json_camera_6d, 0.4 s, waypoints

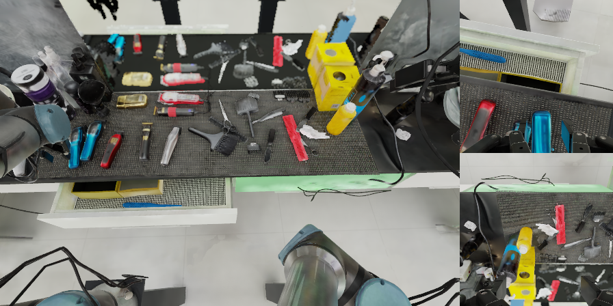R 354 -127 447, -2 -2 100, -100 2 -2, 88. L -527 13 721, -1 49 87, -98 17 -11, 46. Camera 747, 1 -48 -87
{"right": {"position": [0.354, -0.127, 0.447], "rotation": [0.020, 1.000, 0.017, -1.000, 0.020, -0.016], "gripper": 0.088}, "left": {"position": [-0.527, 0.013, 0.721], "rotation": [0.206, 0.856, -0.474, -0.979, 0.173, -0.112], "gripper": 0.046}}

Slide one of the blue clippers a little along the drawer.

{"right": {"position": [0.354, -0.127, 0.447], "rotation": [0.020, 1.000, 0.017, -1.000, 0.020, -0.016], "gripper": 0.088}, "left": {"position": [-0.529, 0.049, 0.798], "rotation": [0.206, 0.856, -0.475, -0.978, 0.174, -0.112], "gripper": 0.046}}
